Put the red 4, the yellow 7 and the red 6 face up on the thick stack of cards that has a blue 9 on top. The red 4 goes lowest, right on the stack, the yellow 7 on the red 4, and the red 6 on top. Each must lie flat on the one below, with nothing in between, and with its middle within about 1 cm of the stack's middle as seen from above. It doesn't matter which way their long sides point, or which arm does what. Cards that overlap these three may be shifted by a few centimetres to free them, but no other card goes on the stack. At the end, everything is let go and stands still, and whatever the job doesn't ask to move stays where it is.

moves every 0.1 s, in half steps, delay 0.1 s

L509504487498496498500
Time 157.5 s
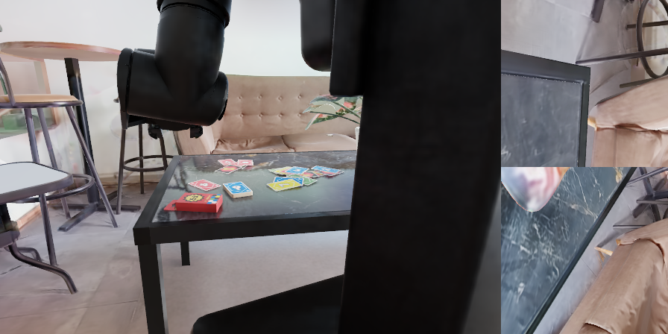C516 R639508490435558550561500579083e648477379 L439541470480557580597502523082e478503340

L521508473496492496500
L543518446488482493495
L558526425481474489495e557496471
L574528418477470483493e571494478
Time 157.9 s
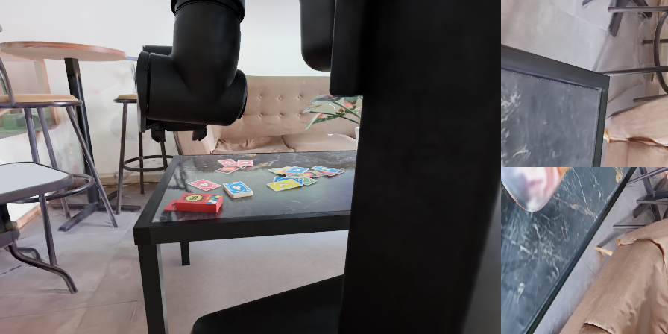C516 R639508490435558550561500579083e648477379 L444543462474562574594500533081e484503338

L571528414475466483495
L576524418477464483495
L576528416475464481500
L572528416477468483500
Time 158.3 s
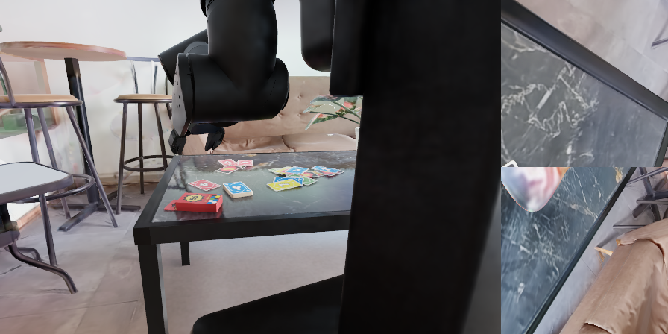C516 R639508490435558550561500579083e648477379 L458548444464577553582499557075e496501334

L570528418479472485500
L557526437485482489500e506486464
L540518460492492492500e496488470
L519510479
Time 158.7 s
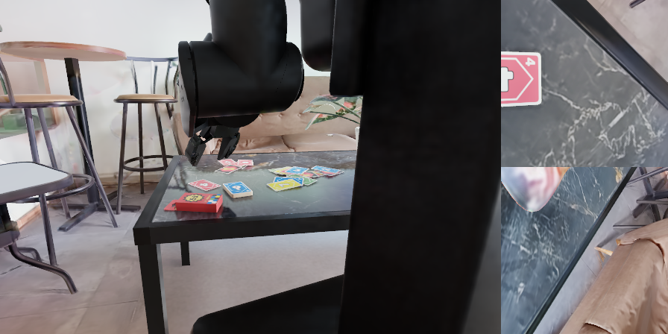C516 R639508490435558550561500579083e648477379 L469553430463586536570500571074e498499328

L510504493
hold
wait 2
L498510502
L492518506
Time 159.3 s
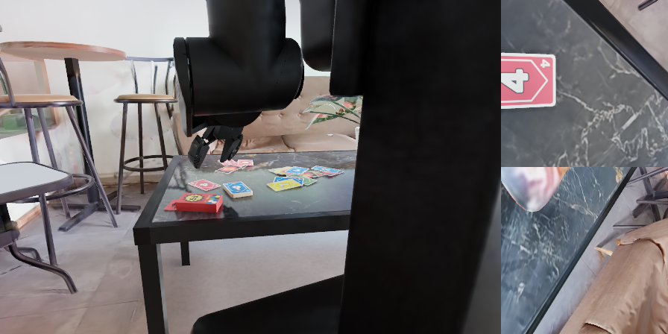C516 R639508490435558550561500579083e648477379 L471554428464587535570500572074e497498326

L485536513e456506504
L477548521500498502500e442510509
L477554521
L483554523500500500500
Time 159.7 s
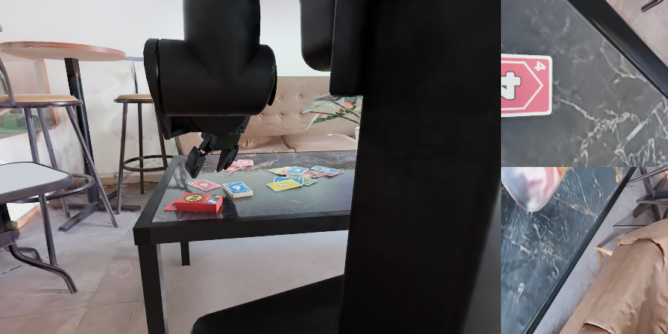C516 R639508490435558550561500579083e648477379 L467562431463587534569501572074e490499327

L485540517
L489526511e452502507
L494512508e444498501
L498508504
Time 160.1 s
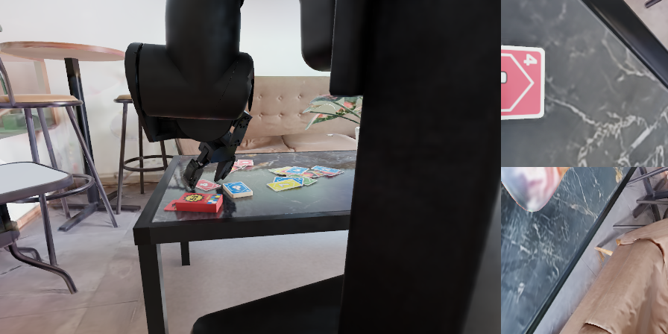C516 R639508490435558550561500579083e648477379 L464570433463586534569500573074e484500329

L504502500500500500487
L506496496500500500487e476496495
L506494496500500498473e468494496
L508498498500502498477
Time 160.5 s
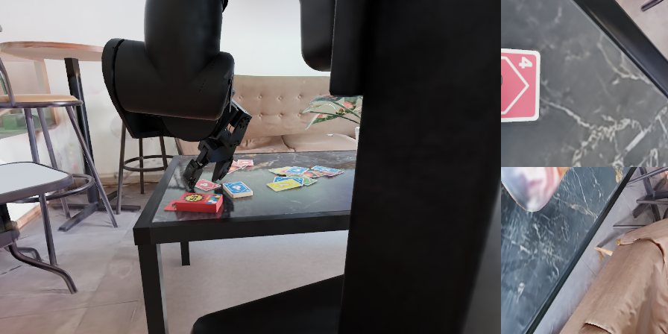C516 R639508490435558550561500579083e648477379 L464568433462586534568500574062e479500329

L508502500500502498484
L512506497498502498492
L510504497498502498493e482498499
L510502497498502498493e478496499
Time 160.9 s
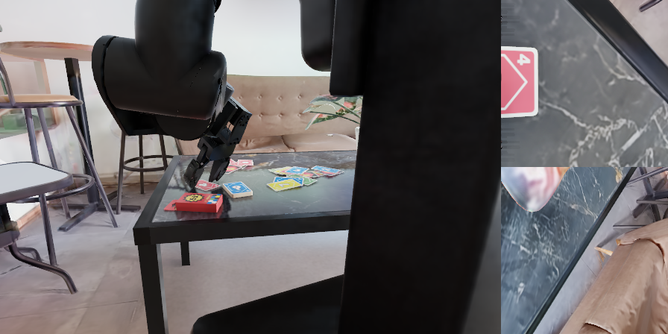C516 R639508490435558550561500579083e648477379 L464568433462586534568500574053e477500329

L506504498500502500492
L504504498
L504504498
L504504498
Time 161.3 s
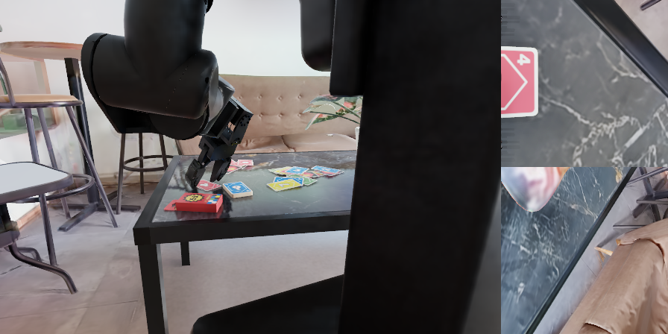C516 R639508490435558550561500579083e648477379 L465568433462586535568500573053e475499329

L504504498
L504504498
L504502498
L502502498
L502502498
L504502498
L504504498
L504504498
L502502498
L504488498
L506474496
L523450487500514500490
L539436478502526500490
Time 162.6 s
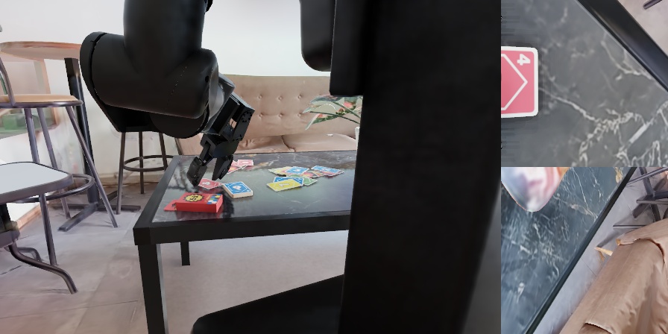C516 R639508490435558550561500579083e648477379 L468563431465587535571501570053e473498326

L560456463504536500490
L579480450502542502490
L585498443500542502490
L581504450502538500490
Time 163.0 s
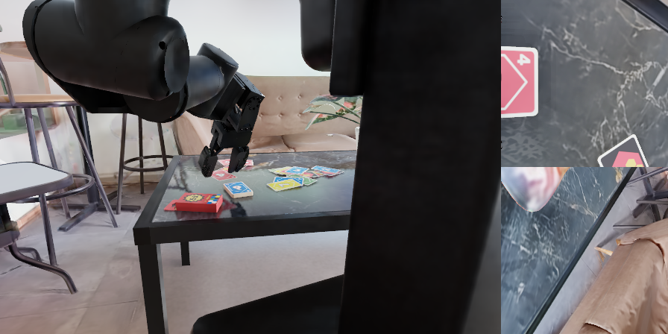C516 R639508490435558550561500579083e648477379 L480558424474586544586500551053e468493319

L558504463500524500490e494480470
L541502474500512500490e505490482
L518496493
L506496498
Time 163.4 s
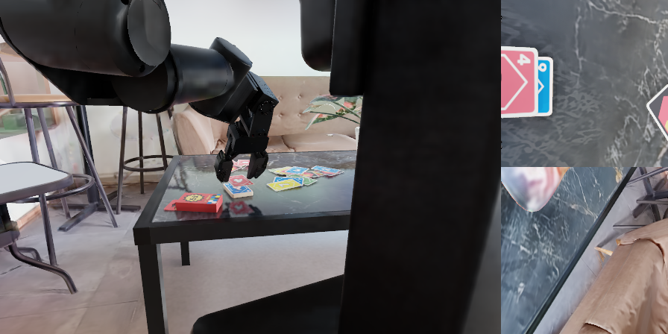C516 R639508490435558550561500579083e648477379 L492559416482586547593500536053e466489313

L498494504
L498496504
L498496504
L498496504
L498496504
hold
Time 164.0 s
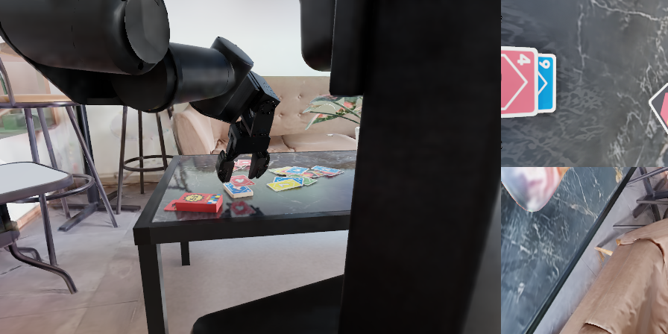C516 R639508490435558550561500579083e648477379 L492559417481586548593500536053e466489313

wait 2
L498502504
L496506508
L495514516
L493520520
L491522521
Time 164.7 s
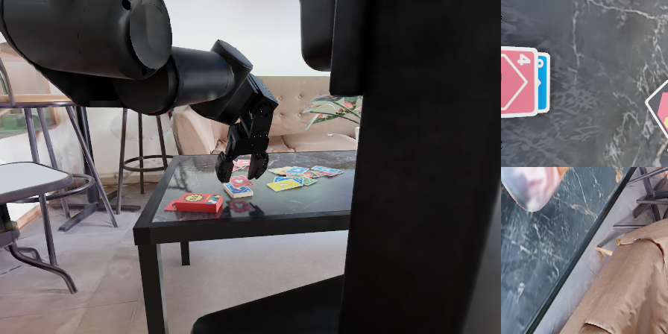C516 R639508490435558550561500579083e648477379 L491561419481586548593500536053e466490315

L493522518
L495518514
L498514508
L500508504
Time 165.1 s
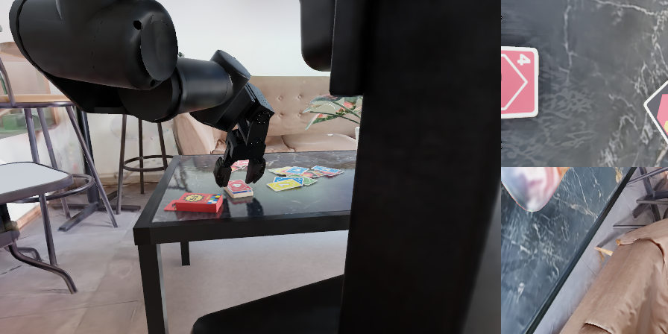C516 R639508490435558550561500579083e648477379 L489564422481586548593500536053e466492317

L502504502
L502502502500502498514
L502500502500502498513
L498500500500500500510
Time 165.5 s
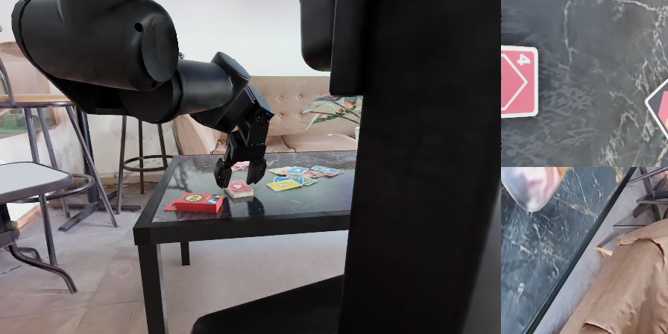C516 R639508490435558550561500579083e648477379 L490565422482586548593499536057e466492318

L496500500500500502505
hold
hold
hold
